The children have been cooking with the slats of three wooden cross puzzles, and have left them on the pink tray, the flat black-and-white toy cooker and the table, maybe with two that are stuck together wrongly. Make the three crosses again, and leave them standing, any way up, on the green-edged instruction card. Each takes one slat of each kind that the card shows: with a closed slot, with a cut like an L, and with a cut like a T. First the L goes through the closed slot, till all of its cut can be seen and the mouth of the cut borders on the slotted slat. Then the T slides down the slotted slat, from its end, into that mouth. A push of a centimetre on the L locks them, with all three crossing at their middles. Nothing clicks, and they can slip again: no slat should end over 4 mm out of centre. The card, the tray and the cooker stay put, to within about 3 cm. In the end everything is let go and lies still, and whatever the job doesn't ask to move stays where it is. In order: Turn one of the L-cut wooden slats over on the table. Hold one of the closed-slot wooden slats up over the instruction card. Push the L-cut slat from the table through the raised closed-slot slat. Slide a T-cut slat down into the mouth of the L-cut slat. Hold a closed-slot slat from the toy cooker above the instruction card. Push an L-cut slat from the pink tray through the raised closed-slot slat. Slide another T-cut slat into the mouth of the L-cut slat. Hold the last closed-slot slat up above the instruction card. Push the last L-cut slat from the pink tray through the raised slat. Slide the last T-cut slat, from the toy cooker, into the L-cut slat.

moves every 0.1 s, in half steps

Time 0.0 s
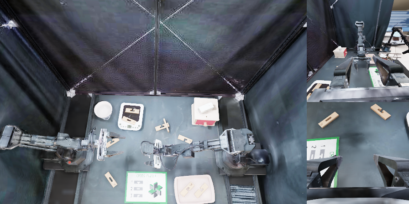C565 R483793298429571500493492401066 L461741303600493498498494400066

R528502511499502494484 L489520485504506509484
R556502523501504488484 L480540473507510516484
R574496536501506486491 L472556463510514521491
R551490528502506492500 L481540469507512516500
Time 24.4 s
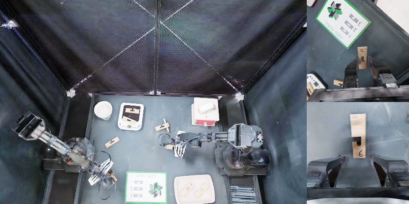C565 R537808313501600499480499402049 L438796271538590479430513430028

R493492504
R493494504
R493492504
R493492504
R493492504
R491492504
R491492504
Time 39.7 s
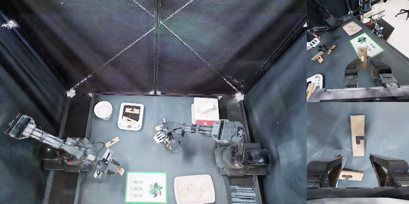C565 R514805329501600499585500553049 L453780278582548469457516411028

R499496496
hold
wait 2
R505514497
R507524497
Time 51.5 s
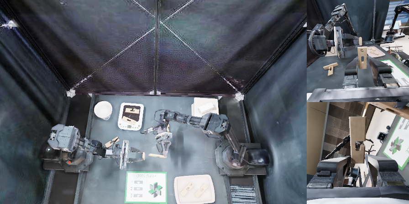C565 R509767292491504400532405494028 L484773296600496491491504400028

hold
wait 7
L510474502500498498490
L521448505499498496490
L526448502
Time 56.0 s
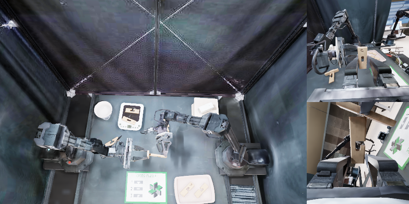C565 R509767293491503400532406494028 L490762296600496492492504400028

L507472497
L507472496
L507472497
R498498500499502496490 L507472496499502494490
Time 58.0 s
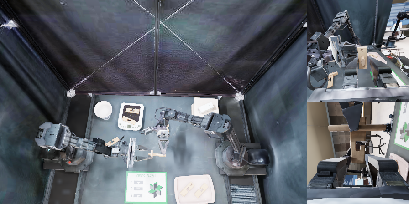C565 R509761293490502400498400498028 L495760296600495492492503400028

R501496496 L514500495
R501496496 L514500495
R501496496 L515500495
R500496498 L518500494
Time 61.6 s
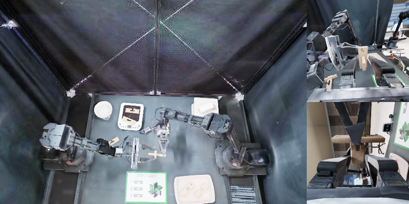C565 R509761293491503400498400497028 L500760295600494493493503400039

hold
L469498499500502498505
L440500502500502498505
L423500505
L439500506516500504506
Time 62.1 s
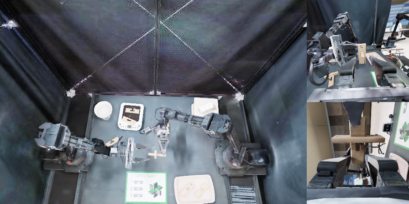C565 R509761293491503400498400497028 L493760296599493492492504400044

L456504504531500509506
L466510506540500513500
L468514507544500514500
R501502502513490499490 L467516511544500514500
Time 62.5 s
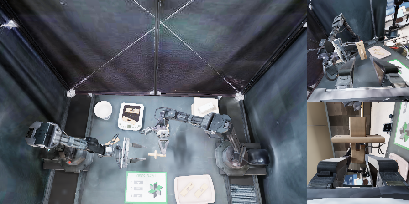C565 R509761293492504400498400496028 L487760297600501492492529405049

R500504502525478498490 L467518511541500516500
R499502506533472499490 L466522515541500516500
R497508505536470502490 L465524517541500516500
R496514509536470502490 L462526520541502518500
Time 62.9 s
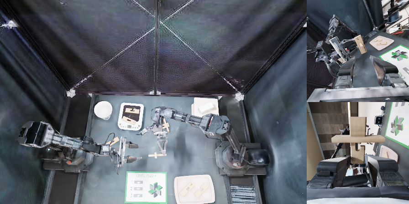C565 R509760293507523403501403477028 L482762298599511492487554417049

R496516509536470502490 L464526524541500518500
R496514509534470504490 L463530528541500518500
R494514509534470506490 L461534528539500519500
R494514509533470508490 L460534532539502519500
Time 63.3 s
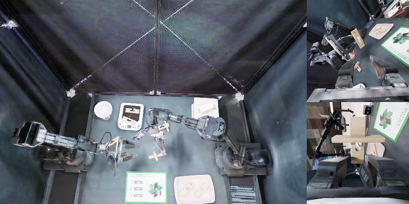C565 R509761295524543413511410458028 L476765301597522494480573435049

R494512509535470510490 L460534532539502519500
R493512511534470512490 L459536534538502521500
R493512511534468512490 L458540531538502523500
R493512511534468514490 L457542533538504523500
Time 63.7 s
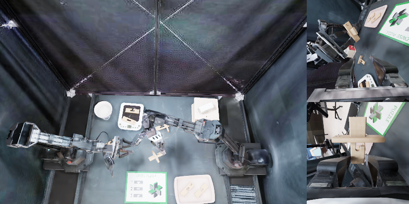C565 R508762296535562430527421444028 L470770305594533498470585457049

R493514511531470515490 L457542533536504523500
R493512511531470517490 L457542535535504525500
R491512512530470519490 L457544535535504527500
R491512512530470521490 L455546535534506529500
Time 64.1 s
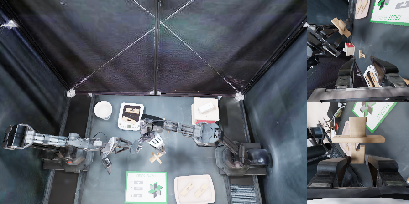C565 R508764298539577449546436439028 L464774310590544503457588481049

R491508510529470523490 L455548535534506529500
R491502510529472527490 L455548535532508530500
R491496510529472527490 L455548535532508532500
R493498511527472527490 L455548535529508533500
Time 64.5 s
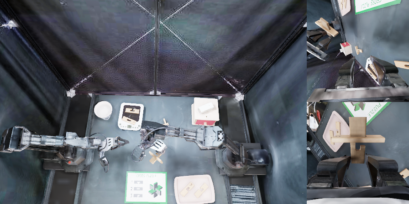C565 R506765299534589469566454441028 L458780315582556509443582504049

R495500511524470528490 L455548535529510533500
R495500513524472530490 L455548533527512535500
R493500513522472530490 L458548531524512536500
R493502513521472532490 L460546530520512538500
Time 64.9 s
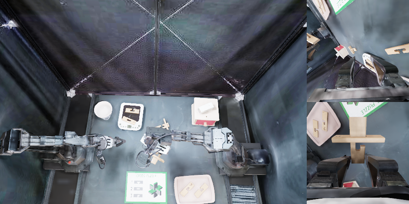C565 R505765301522597486583474451028 L451787320571569514430566527049

R493504511519472531490 L465540529518512537500
R493504511519472533490 L467538529514514538500
R493504511517472533490 L467536527514516538500
R491504510515470534490 L469536526509516539500
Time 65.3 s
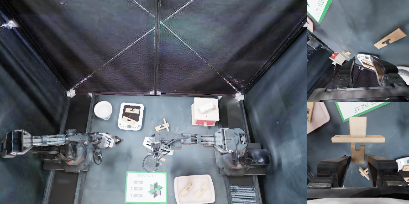C565 R504765302503600497594496466028 L446792325557581515422546543049

R491504512515470534490 L470536522509518539500
R491506512512472536490 L472534522507520541500
R491506510510472535490 L473534520505522540500
R491506510506472534490 L475530519503522540500
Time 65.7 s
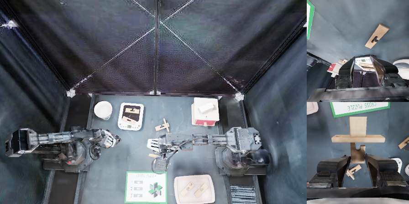C565 R503765303482598501597518485028 L442797328539591514422525558049

R491508510506472534490 L476528515499524539500
R494508509503484523490 L483520510498514526500
R495508513502498511490 L484520509497514524500
R497512512 L484520507496518526500
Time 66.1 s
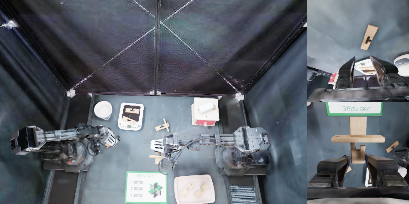C565 R502764303469595500595531496028 L441800329526596510428512568049

R497510512 L484518507497514524500
R497510512 L484518507494518525500
R500512510 L484520507493524529500
R499510512 L486514505495516523500
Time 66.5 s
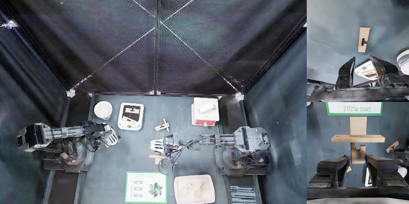C565 R502765303469595500595531496028 L440803330514599506437504578049

R499510512 L487514503493518523500
R497508512 L487516503490526524500
R497510512 L487512503493518521500
R497508512 L489508502495504511500
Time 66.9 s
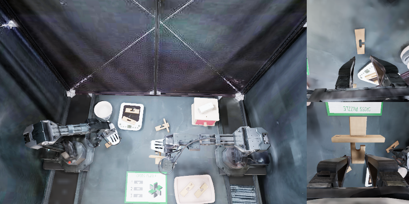C565 R502765303469595500595531496028 L439804331504600502448501585049

R497508512 L490504500497498505500
R497508512 L490504500
R498510510 L490504500
R499510506 L489504502
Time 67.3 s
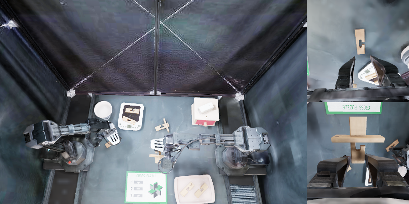C565 R502765304469595501595531495028 L439805331504600502448501586049

R500510502 L489504502499496506500
R500508502 L490504500
R500508502 L490504500
R500508502 L490506500
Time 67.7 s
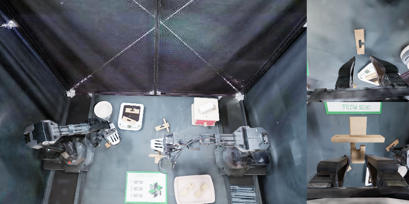C565 R502765304469595501595531495028 L439805331503600502448500586049

R500508502 L490506500
R500508502 L490504500
R500508502 L490504500
R500508502 L490504500
R501508502 L490504500
R500508500 L490504500
R500508500 L490504500
R500506500 L492504500
R500506500 L494502501
R500506502 L496502499
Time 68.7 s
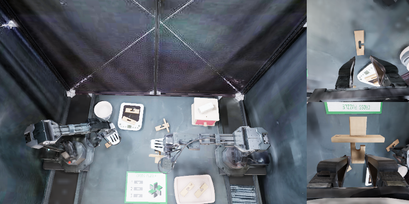C565 R502765304469595501595531495028 L438805331502600501447500585049

R500506500
R500506500
R500506502
hold
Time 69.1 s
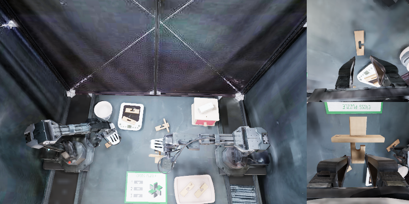C565 R502765304469595501595531495028 L438805331502600501447500585049

hold
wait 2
L494514492
L491524488498500501500
L488530483
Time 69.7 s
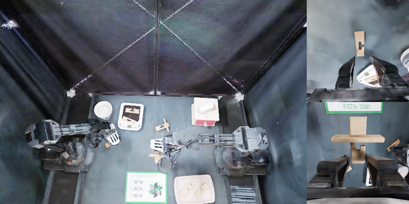C565 R502766304469595501595531495028 L438807330502600501446500584049

L486528480
L488524481
L490518483499502504500
L494516488
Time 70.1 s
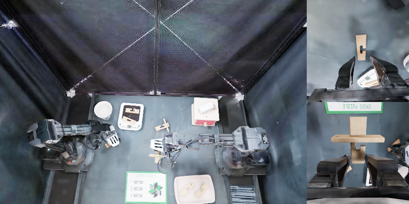C565 R502766304470595501595530494028 L437810329501600500446500584049

L494520490
L497520493
L497520493
L496516493
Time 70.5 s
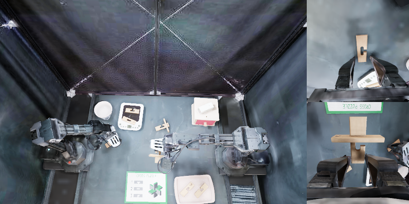C565 R502766304469595501595531494028 L437813329501600500445500584049

L494510492
L494508492
L494508492
L494508492
L494508492
L494508492
L494508492
L494508492500502502486
L494508492500502502487
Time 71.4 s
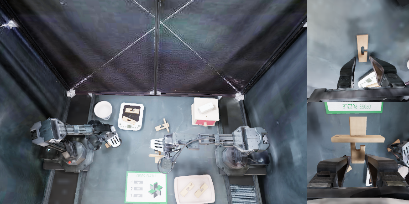C565 R502766304469595501595531494028 L438813328501600500446500584041

L491508494500502502460
L489504495500502502462
L489504495500502502472
L489504495499502504472
L489504495500502502472
L489504495
L491504496
L489504495
L489504495
L489504495
L489506495
L491478496
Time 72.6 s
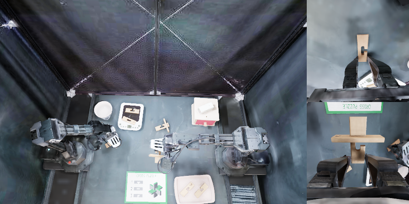C565 R502766304469595501595531494028 L437812328501600500446500584028

L493450496
L499442496505494489490
L509444498510486474490
L513458497511478463490
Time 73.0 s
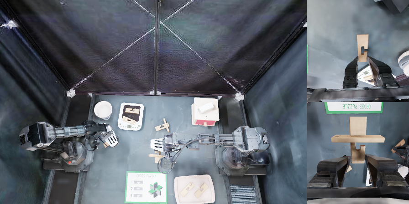C565 R502766304469595501595531494028 L437804328509600504441503580028

L510470494509476463490
L512478491507474463490
L513480489505474462490
L516480485502474464490
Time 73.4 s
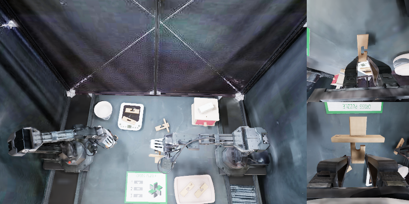C565 R502766304469595501595531494028 L438799327530595511429514569028

L516480483500476463490
L521480482496476462490
L521482482495476462490
L523482481491478461490
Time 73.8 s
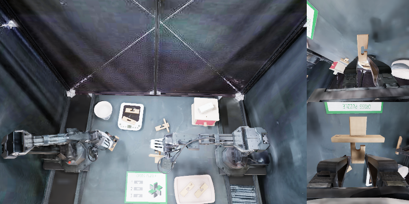C565 R502766304469595501595531494028 L441796325548586515424533556028

L525482479488478462490
L528482478482478463490
L528484476480480462490
L531484474478478464490
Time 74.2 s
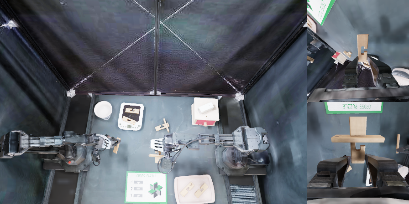C565 R502766304469595501595531494028 L445793322564575515427554541028

L533482473473478465490
L534484469470482468490
L535486471470482470490
L536490469466482471490
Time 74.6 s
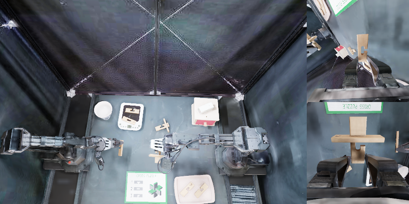C565 R502766304469595501595531494028 L451790318576564512435573520028

L535490471463482473490
L536490469463486475490
L538490470464488477490
L539490466462488477490
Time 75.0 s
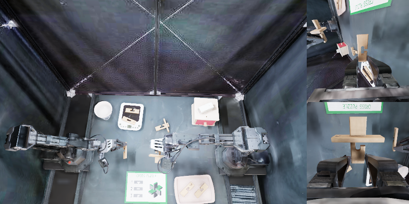C565 R502766304469595501595531494028 L457788313583555507446584495028

L539490464460488478490
L539490466460488478490
L540488470460488478490
L544484469458488478490
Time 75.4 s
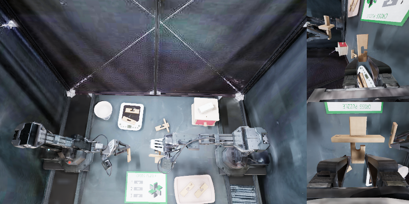C565 R502766304469595501595531494028 L462788309588547502456585470028

L546482470456488477490
L546482470456490477490
L544482471458490478490
L542484471457492480490
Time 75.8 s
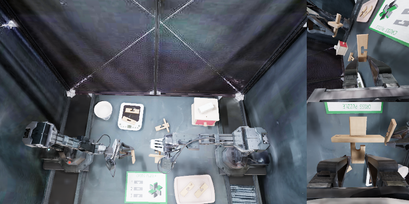C565 R502766304469595501595531494028 L468787305593537498468578446028

L541484473456492479490
L539484474456492479490
L539484474456494479490
L537484474456494479490
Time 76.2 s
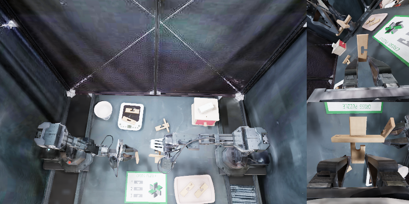C565 R502766304469595501595531494028 L473787302596529495477565427028

L535484475456494479490
L533484475457496480490
L532484479457496480490
L529484482456498479490
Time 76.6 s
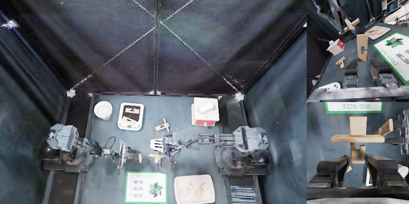C565 R502766304469595501595531494028 L478786299598518493486544412028

L524484483459498480490
L518484486471500483490
L517484488473500483490
L518484486467500484490
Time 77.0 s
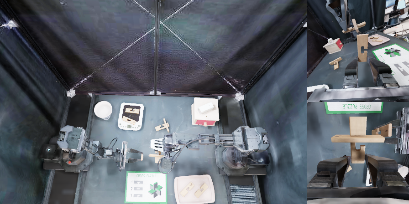C565 R502766304469595501595531494028 L482786298599508492491523403028

L515484487473502485490
L513484487471502483490
L515486489463502481490
L511486490473502485490
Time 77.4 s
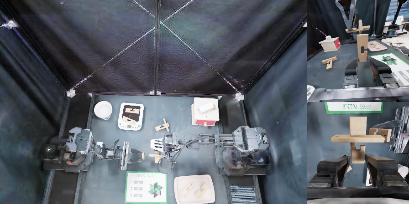C565 R502766304469595501595531494028 L484785297600499492492504400028

L506486493488502491490
L501486494497502493490
L503488495
L504488493
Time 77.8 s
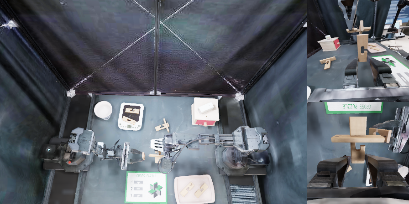C565 R502766304469595501595531494028 L484785296600497492492501400028

L502488492
L501486494
L501486496
L501486496
L501486494
L502488492
L502488492
L501488496
L501488496
L501486496
L502486492
L502486492
L501486494
L501486496
L501486496
L501486494
L502488492
L501486494
L501486496
L501486496
L506462491499502498490
L513438489496502499490
L515416489494502499490
